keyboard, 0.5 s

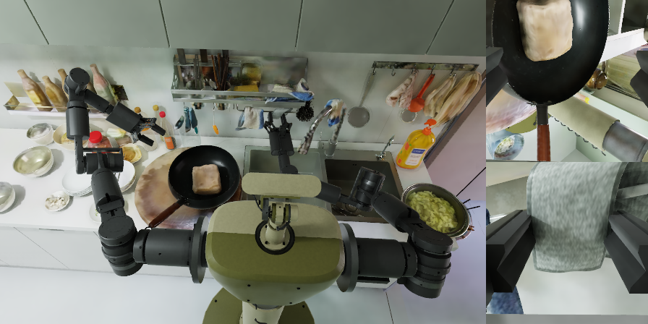R 143 906 997, -7 -13 99, 97 20 10, 47. L -343 860 816, 72 69 -6, 69 -72 -6, 77. Camera 1392, -1 78 63, 100 1 0

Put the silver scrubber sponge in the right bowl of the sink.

R> a2 r14 s13 i18 e1 x5
